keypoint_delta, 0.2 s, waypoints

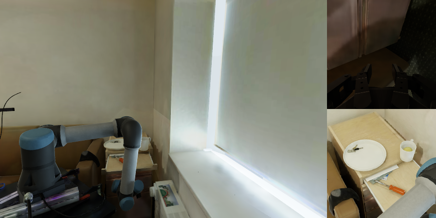R -298 838 1116, -52 70 50, 33 70 -64, 38. Camera 540, 0 13 99, 100 -2 0

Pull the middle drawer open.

R503507557520460539510475554
